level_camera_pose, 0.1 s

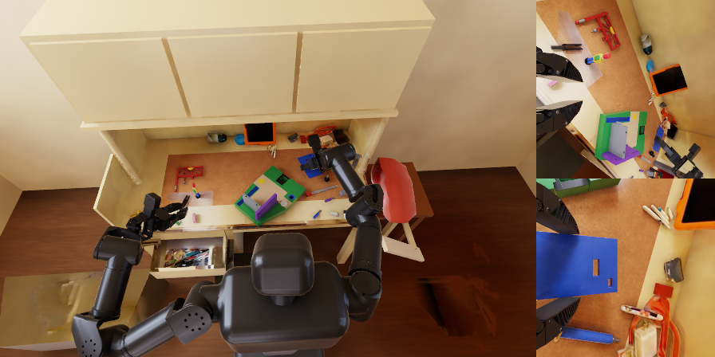R 199 1196 875, -18 86 47, 93 0 37, 86. L -365 1048 553, 46 58 68, 83 -1 -56, 26. Camera 1249, -1 83 55, 100 1 0
R550799469482586547593500537086 L409762388546558568583499444026

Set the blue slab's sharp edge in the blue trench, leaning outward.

R550799469482586547593500537044 L409757389547558567583498444034
